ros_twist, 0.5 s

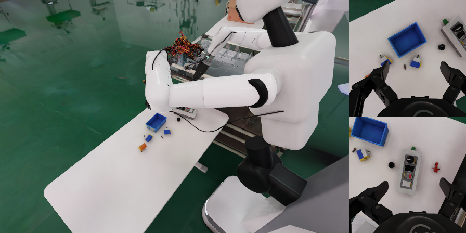R 533 -100 239, 31 27 -91, 52 -85 -8, 97. L 530 197 254, 31 -20 -93, -31 -95 10, 97. Camera -136 689 997, 50 -49 -71, -69 -72 0

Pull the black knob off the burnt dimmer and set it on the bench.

right_twist: {linear: {x: 0.014, y: 0.001, z: -0.025}, angular: {x: -0.13, y: 0.03, z: -0.13}}
right_gripper: {position: 0.097}
left_twist: {linear: {x: 0.008, y: 0.016, z: -0.036}, angular: {x: 0.13, y: 0.05, z: 0.15}}
left_gripper: {position: 0.097}
